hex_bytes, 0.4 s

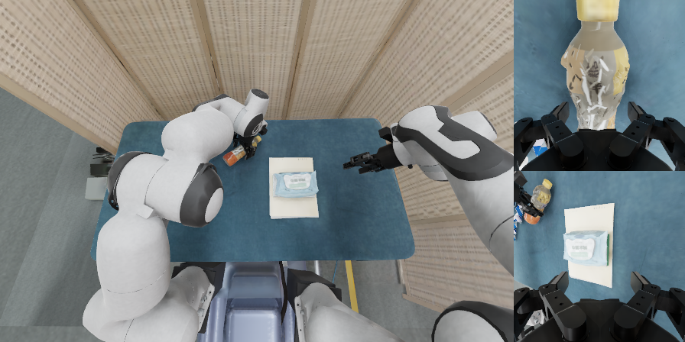R 349 645 246, -50 87 0, 87 50 0, 85. L -84 837 410, -28 93 -25, 65 0 -76, 82. Camera 870, 0 94 35, 100 0 0

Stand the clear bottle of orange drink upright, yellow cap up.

80080080080080080000080E80180E7EF8017F4BC0
